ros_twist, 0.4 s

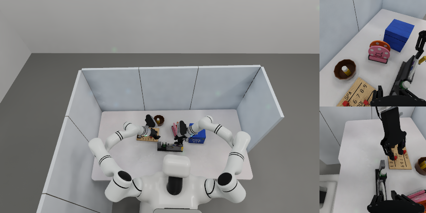R 371 -37 155, 1 50 -87, 100 -3 0, 25. L 426 95 141, 28 -46 -84, -86 -52 -1, 36. Camera -181 45 1381, 57 3 -82, 2 -100 -2

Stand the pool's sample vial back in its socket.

right_twist: {linear: {x: 0.000, y: 0.000, z: 0.000}, angular: {x: 0.00, y: 0.00, z: 0.00}}
right_gripper: {position: 0.026}
left_twist: {linear: {x: -0.046, y: -0.052, z: 0.007}, angular: {x: -0.02, y: -0.01, z: -0.69}}
left_gripper: {position: 0.037}
